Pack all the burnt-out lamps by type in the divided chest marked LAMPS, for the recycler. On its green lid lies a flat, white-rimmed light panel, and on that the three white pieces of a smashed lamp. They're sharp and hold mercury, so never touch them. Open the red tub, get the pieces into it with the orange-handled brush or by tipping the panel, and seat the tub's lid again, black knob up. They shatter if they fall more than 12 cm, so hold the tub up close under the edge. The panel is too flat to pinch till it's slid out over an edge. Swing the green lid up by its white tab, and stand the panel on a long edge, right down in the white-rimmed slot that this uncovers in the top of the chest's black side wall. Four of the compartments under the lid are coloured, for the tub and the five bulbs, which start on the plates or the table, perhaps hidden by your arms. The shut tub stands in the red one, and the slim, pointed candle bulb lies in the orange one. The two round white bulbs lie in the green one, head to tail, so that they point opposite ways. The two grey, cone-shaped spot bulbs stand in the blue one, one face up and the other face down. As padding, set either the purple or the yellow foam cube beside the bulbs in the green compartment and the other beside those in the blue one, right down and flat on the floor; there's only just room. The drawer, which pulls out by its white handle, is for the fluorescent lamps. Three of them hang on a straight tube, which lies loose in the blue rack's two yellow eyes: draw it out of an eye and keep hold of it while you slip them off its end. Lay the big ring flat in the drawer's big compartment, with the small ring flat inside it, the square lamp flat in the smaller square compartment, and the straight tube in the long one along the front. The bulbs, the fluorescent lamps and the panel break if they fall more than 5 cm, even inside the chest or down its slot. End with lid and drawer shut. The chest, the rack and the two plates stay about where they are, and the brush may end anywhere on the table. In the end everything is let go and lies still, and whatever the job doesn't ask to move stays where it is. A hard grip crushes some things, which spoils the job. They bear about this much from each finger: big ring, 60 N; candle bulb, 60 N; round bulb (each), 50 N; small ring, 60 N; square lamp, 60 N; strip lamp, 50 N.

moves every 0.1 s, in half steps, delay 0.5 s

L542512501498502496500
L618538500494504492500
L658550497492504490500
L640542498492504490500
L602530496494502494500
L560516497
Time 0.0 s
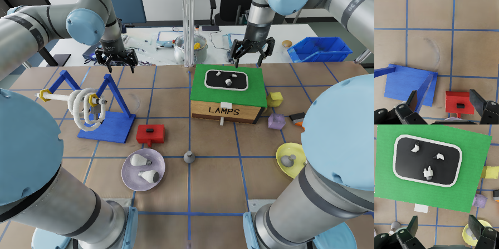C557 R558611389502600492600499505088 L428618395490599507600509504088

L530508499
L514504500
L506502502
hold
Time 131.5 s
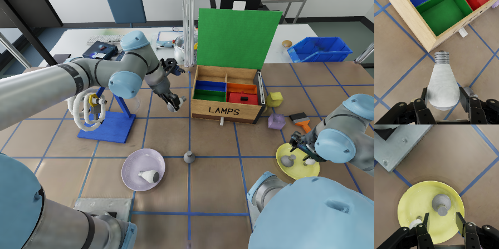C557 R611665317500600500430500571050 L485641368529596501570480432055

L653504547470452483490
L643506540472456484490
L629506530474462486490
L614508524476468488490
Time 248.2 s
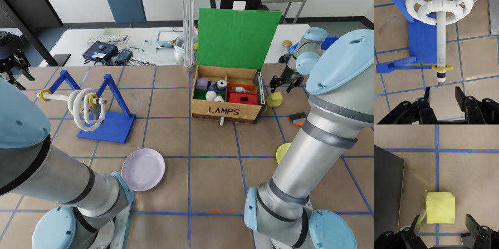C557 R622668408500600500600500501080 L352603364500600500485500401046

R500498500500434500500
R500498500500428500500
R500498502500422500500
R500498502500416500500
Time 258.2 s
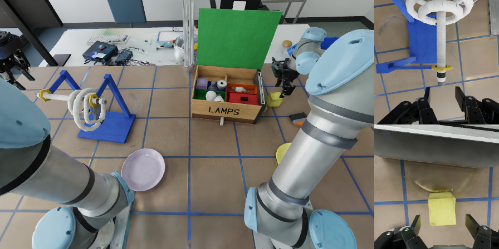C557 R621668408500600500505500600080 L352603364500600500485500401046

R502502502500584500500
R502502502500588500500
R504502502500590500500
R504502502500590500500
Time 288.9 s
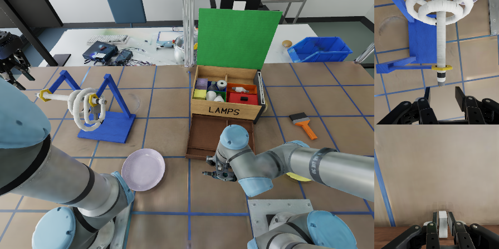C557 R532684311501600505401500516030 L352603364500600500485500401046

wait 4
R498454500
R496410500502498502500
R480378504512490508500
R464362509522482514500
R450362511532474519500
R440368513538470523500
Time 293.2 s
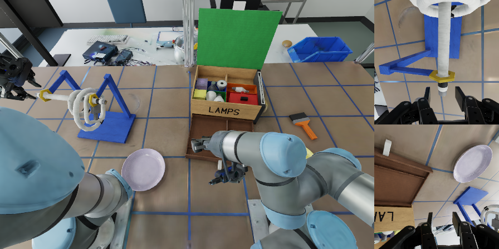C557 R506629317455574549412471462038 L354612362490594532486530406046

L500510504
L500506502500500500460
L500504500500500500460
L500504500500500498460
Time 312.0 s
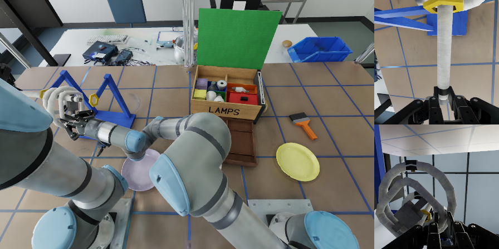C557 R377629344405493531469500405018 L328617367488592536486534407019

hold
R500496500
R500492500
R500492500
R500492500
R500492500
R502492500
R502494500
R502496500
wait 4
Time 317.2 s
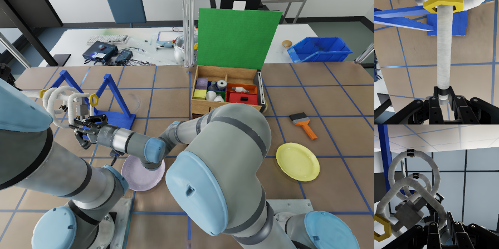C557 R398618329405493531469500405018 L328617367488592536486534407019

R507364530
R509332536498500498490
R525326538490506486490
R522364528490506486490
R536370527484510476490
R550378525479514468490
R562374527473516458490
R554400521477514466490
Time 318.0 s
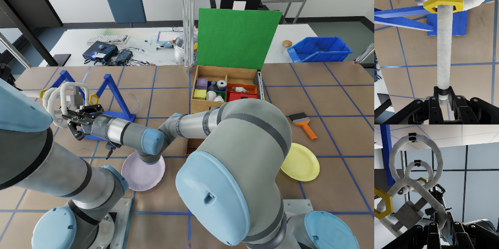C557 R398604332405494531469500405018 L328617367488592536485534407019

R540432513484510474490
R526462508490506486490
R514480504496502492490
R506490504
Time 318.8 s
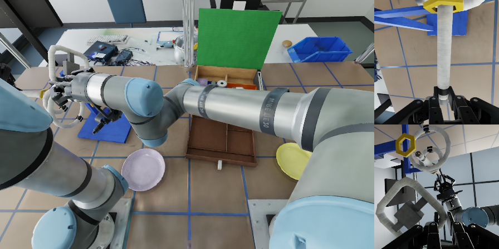C557 R407578338409519538460494408018 L328617367488592536485534407019

hold
hold
hold
hold
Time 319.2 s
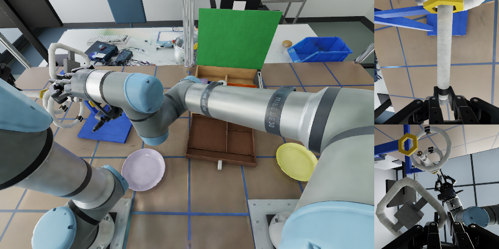C557 R408577338410520538460494409018 L328617367488592536485534407019

R498504500
R498504500
R498504500
hold
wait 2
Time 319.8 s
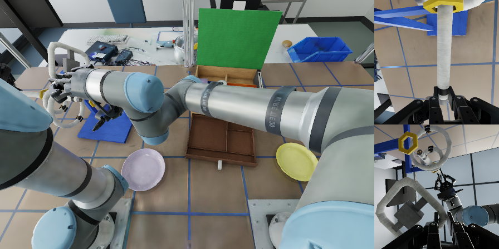C557 R408576338410520538460494408018 L328617367488592536485534407019

hold
R510508510498504498490
R541530535496510488490
R587568571490520476490
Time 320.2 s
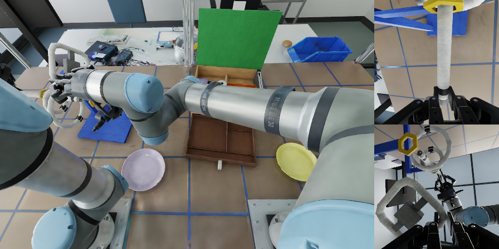C557 R408577338410520538460494408018 L328617367488592536485534407019

R652612605483532460490
R720660628477542442490
R692636605479534450490
R746670600473540440490
R689628565479528456490
R751668554471534444490
R695630533475526456490
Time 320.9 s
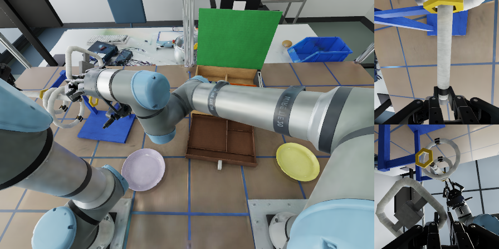C557 R413582343413526542455494411018 L328617367488592536485534407019

R764672515465532443490
R706634502473524456490
R772674473461530445490
R710634470469522457490
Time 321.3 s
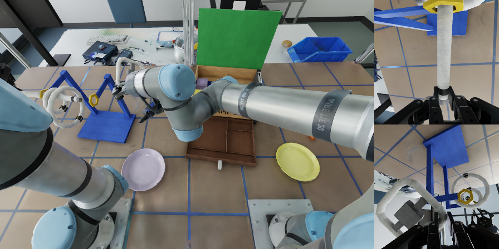C557 R439601357430549551440498420018 L328617367488592536485534407019

R765668433457526447490
R703626438465520459490
R748654398455522453490
R689616415465516465490
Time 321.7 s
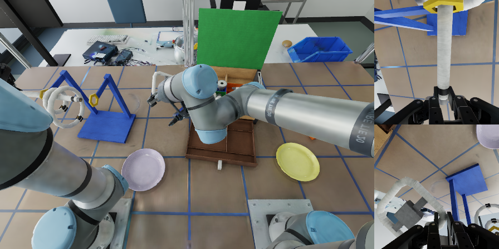C557 R469621361451570551430503429018 L328617367488592536485534407019

R718634374455518459490
R662600399465512469490
R682612367457514467490
R679612349455512467490
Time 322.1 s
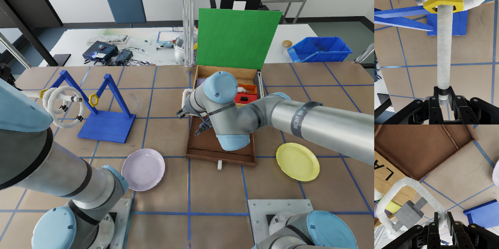C557 R498639356472585543424507435018 L328617367488592536485534407019

R640588376464510475490
R626580376466508477490
R592558402472506482490
R563540431480504488490
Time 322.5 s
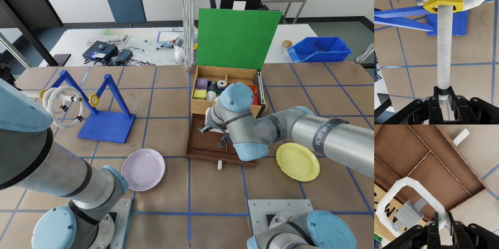C557 R522654344489595530421510440018 L328617367488592536485534407019

R539524455488502492490
R522514476494502496490
R510506486
R506504494
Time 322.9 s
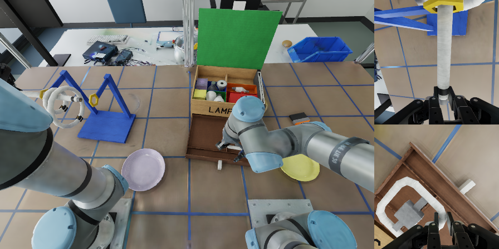C557 R540665328501599514419510442018 L328617367488592536485534407019

R502502496
hold
hold
hold
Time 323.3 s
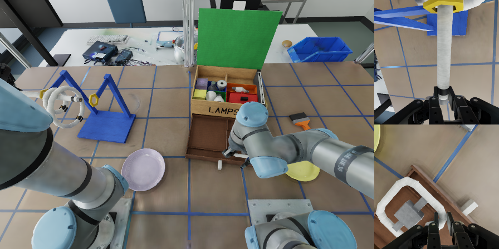C557 R546669322505600508419509442018 L328617367488592536485534407019

hold
hold
R502506512
R502512522
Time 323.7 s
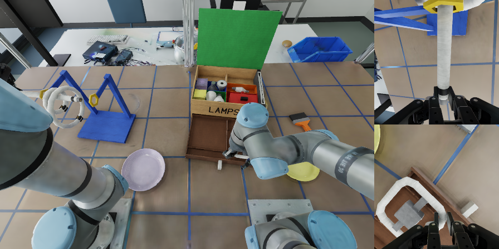C557 R547670321506600508419509442018 L328617367488592536485534407019

R505518530500498502490
R505522538
R505524540502498504490
R505526542
R505520536
R505522534
R505526534
R505530534502500502490
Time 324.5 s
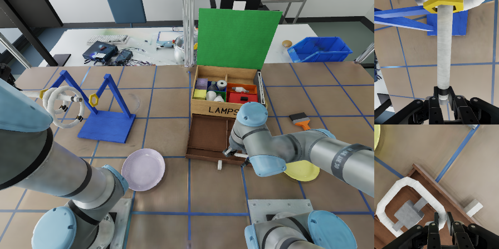C557 R547671323506600508419509442018 L328617367488592536485534407019

R505532536
R505534536
R503532534502498502490
R502530526
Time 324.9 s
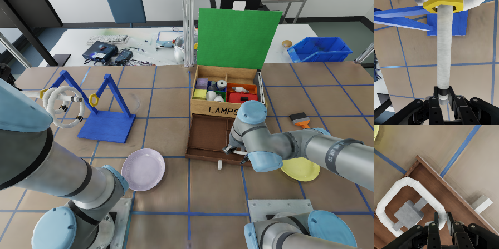C557 R548674328504600508419508442018 L328617367488592536485534407019

R500528518
R500524510
R500520506
R500514502
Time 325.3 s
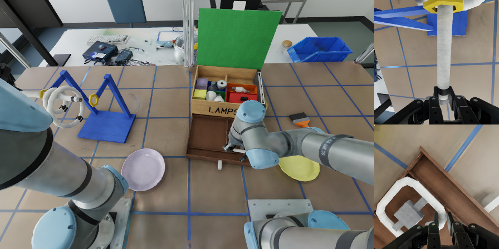C557 R548678332504600509419508442018 L328617367488592536485534407019

R500510500
R500506500500500502514
R500504500500500500511
R500502500500500500511
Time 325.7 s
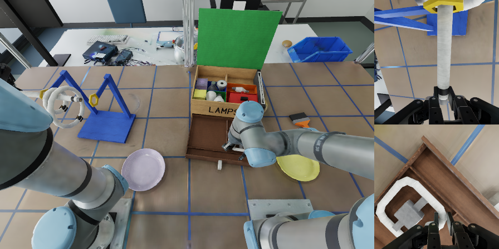C557 R549681335503599510419508442018 L328617367488592536485534407019

R500502500498500500511
R500500500498500500506
hold
hold
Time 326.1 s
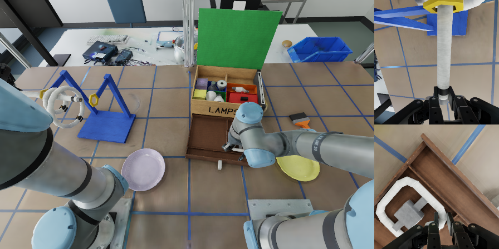C557 R549683335503599510419508442018 L328617367488592536485534407019

hold
hold
hold
hold
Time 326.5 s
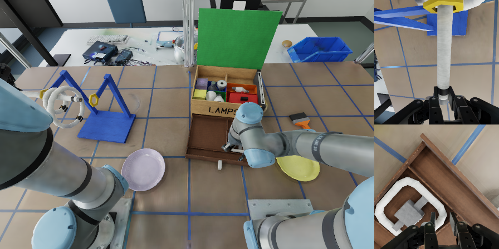C557 R549683335503600509419508442029 L328617367488592536485534407019

hold
R496460498502498502500
R492418496504498504500
R478390490512490514505
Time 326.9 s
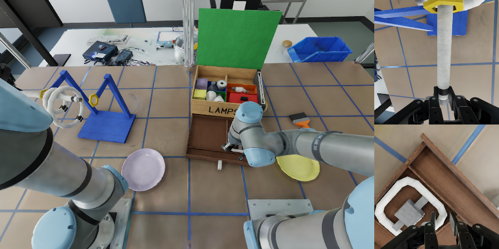C557 R549683335503600509419508442029 L328617367488592536485534407019

R464376485518484524505
R450376477525478532509
R442380473529476536509
R454412477523480530500
R468442483516486520500
R482468488510492512500
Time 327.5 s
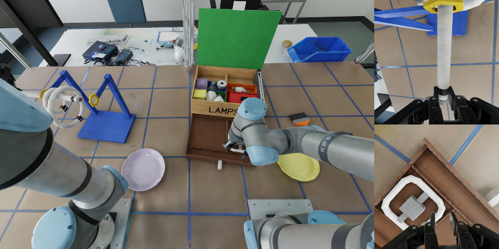C557 R548675335500599511420507440029 L328617367488592536485534407019

R490486492504496506500
R496494496
hold
hold
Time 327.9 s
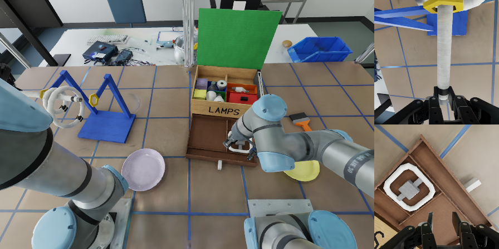C557 R542662333488597520424503435038 L328617367488592536485534407019

hold
hold
hold
R496498506502500500500
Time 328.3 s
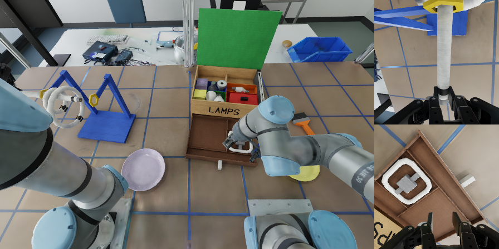C557 R540658331482596523426502432038 L328617367488592536485534407019

R482488526506498502500
R459472557514494504500
R428450593522490508500
R390430628530486513500
R349414657536482519500
R305402675542476525500
R336422639534480521500
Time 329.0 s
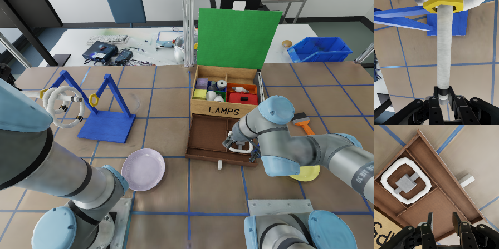C557 R539658332481595523427502432038 L328617367488592536485534407019

R300420639538478525500
R262420634541474531500
R302436603532478525500
R258434598537474533500
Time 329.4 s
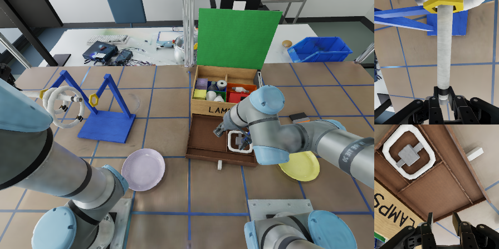C557 R528651346476591533430507429038 L328617367488592536485534407019

R217438581539468539500
R267452558533474533500
R227456539535468539500
R296470520525476530500
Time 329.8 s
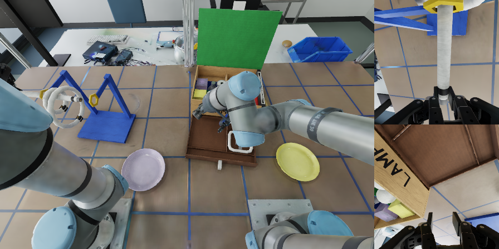C557 R508642361465583542435511425038 L328617367488592536485534407019

R256474496527472536500
R221480467529466542500
R271486466523472534500
R247494434525466540500
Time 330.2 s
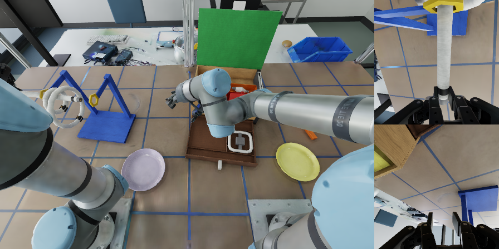C557 R475634374447568550443515419038 L328617367488592536485534407019

R242504402525464544500
R296506414519470536500
R292516386519468538500
R302524367517466538500
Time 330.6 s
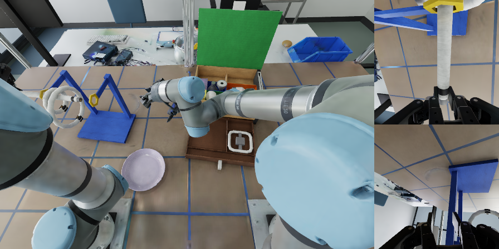C557 R446630375432554550451517415038 L328617367488592536485534407019

R309530349517466538500
R327534345515466538500
R360534358513470532500
R400528388508478524500
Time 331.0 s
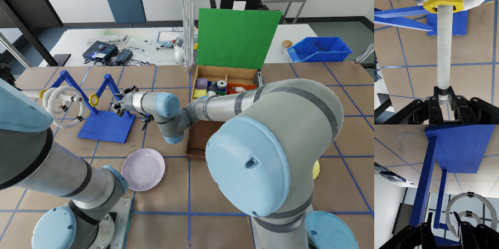C557 R417630367418537544460518410038 L328617367488592536485534407019

R437518423504486516500
R465510455502492510500
R482506476502496504500
R490502488
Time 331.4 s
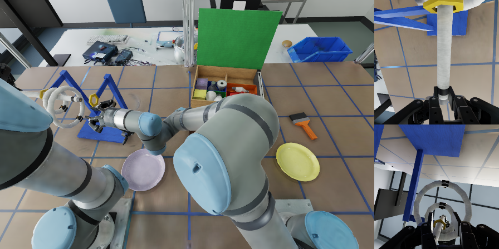C557 R395633350408521534470519407038 L328617367488592536485534407019

R494502494
R496500496
hold
hold
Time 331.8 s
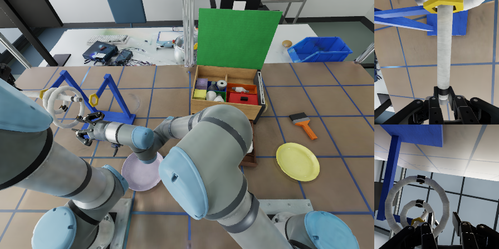C557 R385636340405513528475519405038 L328617367488592536485534407019

hold
hold
hold
R490500502
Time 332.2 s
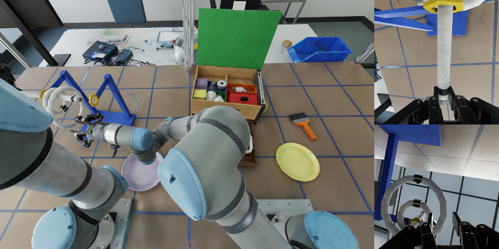C557 R384636339405513527476520405038 L328617367488592536485534407019

R478500502498498502500
R466500503
R458500503
R454500503
R462500503
R462502505
R460502507
R458502509
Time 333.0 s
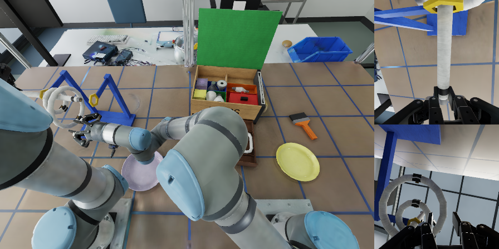C557 R383636339404512527476520405038 L328617367488592536485534407019

R454500511
R462500509
R468500509
R472500506
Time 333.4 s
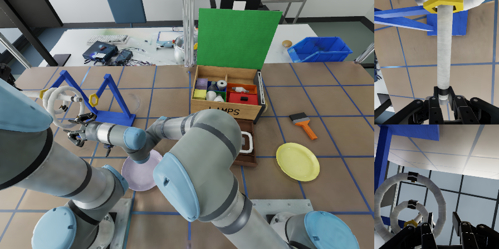C557 R377636339404512526476519405038 L328617367488592536485534407019

R478502504
R480502504
R486502502
R492502502
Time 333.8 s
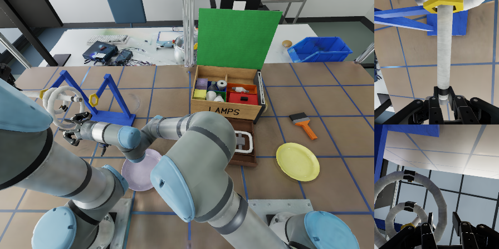C557 R372636340404512526476519405038 L328617367488592536485534407019

R496500502500500500462
R498500500500500500462
R498500500500500500462
hold
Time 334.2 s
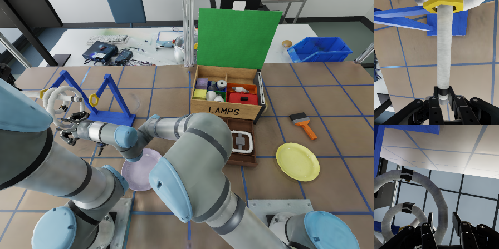C557 R369636341404512526476519405038 L328617367488592536485534407019

R500502500500500500475
R500502500500500498482
R500502500500500500482
R500502500500500500482
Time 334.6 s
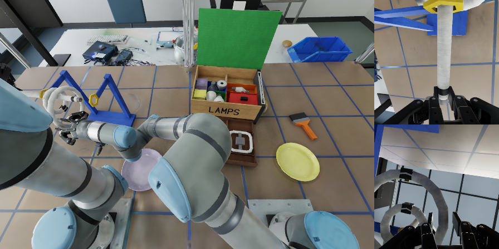C557 R369636341404512526476519405032 L328617367488592536485534407019

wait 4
R512498498
R524494496
R534490493
R542486493
R546484493
R548484493
R550486493
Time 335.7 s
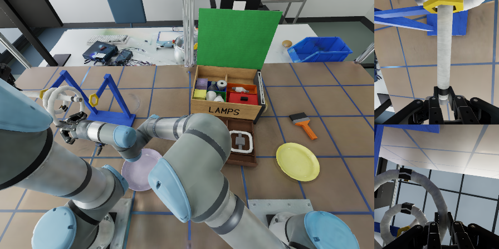C557 R369636341404511526476519405018 L328617367488592536485534407019

R550486493
R550490493
R550490493
R540490495
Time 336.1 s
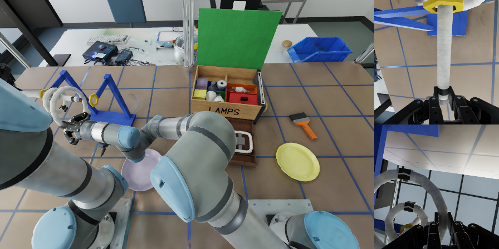C557 R372636340404512526476519405018 L328617367488592536485534407019

R540490495
R540490495
R544490493
R548492493
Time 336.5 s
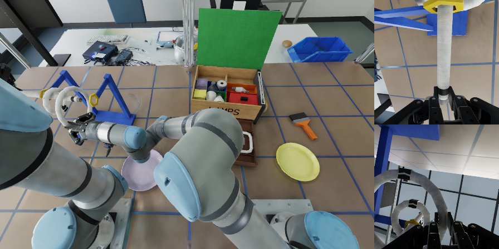C557 R379635339404512526476519405018 L328617367488592536485534407019

R550492493
R540492493
R540492493
R540490493
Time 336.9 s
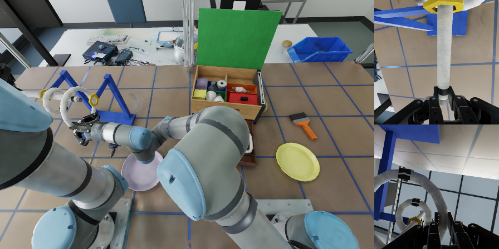C557 R384635339404512526476519405018 L328617367488592536485534407019

R544490493
R548490493
R550492493
R540492495
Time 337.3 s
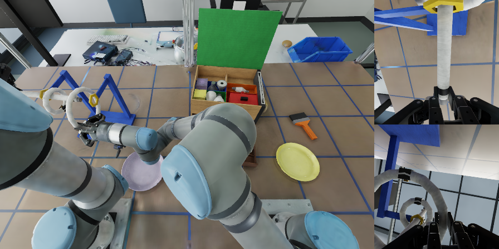C557 R389635338404512526476519405018 L328617367488592536485534407019

R526456484
R514418472
R505380466
R499354462
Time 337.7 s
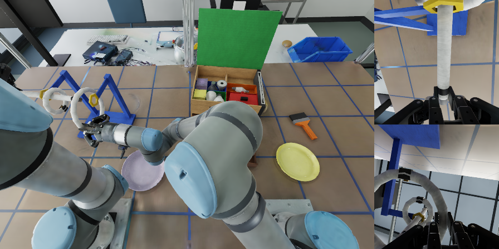C557 R394635337404512526476519405018 L328617367488592536485534407019

R500332474
R502318488
R502356496
R504350504
